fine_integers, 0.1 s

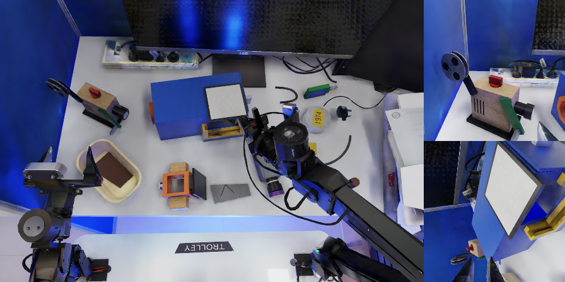R 312 -97 205, 76 46 -46, -36 -29 -89, 13. L 254 306 172, 100 -2 -1, -2 -100 0, 88. Camera 7 -2 856, 37 -3 -93, -2 -100 3
31205,-9747,20453,-18752,9774,-6644,1269,25392,30553,17185,22184,-133,22031,8780

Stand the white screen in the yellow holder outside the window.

29349,-9032,19163,-17584,9299,-6944,1419,25391,30554,17205,22179,-136,22038,8780
